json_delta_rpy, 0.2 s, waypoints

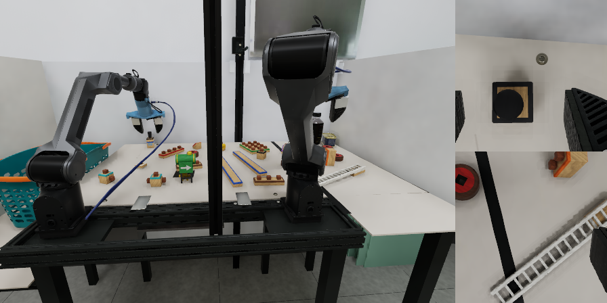R 172 -384 199, 49 -28 -82, -23 -95 19, 96. L 585 227 86, 49 2 -87, 6 -100 1, 60. Camera -494 -54 318, 95 -8 -31, -9 -100 0

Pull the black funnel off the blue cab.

{"right": {"position": {"x": 0.8, "y": -0.7, "z": -0.1}, "rotation": {"roll": 0.5, "pitch": 0.6, "yaw": 0.2}}, "left": {"position": {"x": 0.4, "y": 3.2, "z": 0.5}, "rotation": {"roll": 0.6, "pitch": 0.2, "yaw": 0.6}, "grip": 0.62}}
